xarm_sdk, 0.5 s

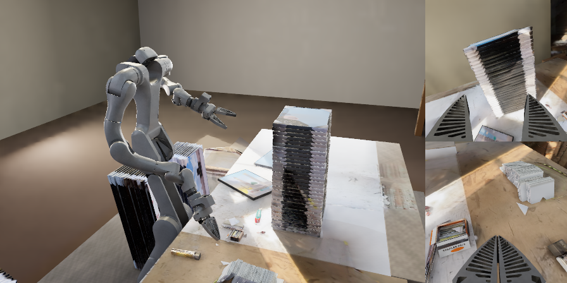R 458 -215 41, 60 -22 -77, -34 -94 0, 0. L 364 254 485, 94 -1 -35, -12 -95 -29, 119. Camera 967 -1663 1095, -32 88 -34, 94 35 0
right.set_servo_cartesian([457.9, -215.5, 41.0, -179.9, -39.9, -20.1])
right.set_gripper_position(0)
left.set_servo_cartesian([364.2, 254.5, 484.6, -140.1, -63.1, -43.7])
left.set_gripper_position(841)

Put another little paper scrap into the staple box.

right.set_servo_cartesian([466.8, -218.9, 25.1, -179.9, -39.9, -20.1])
